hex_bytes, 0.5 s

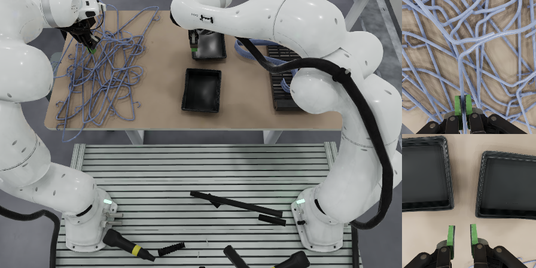R -28 815 732, 0 100 0, 1 0 -100, 20. L -431 870 761, 1 100 0, 88 -1 -47, 4. Camera 945, 0 91 42, 100 0 0

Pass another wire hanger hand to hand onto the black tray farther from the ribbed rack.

7FF7FB80180280A803C1A746ADC7D37EA828BE9FFF
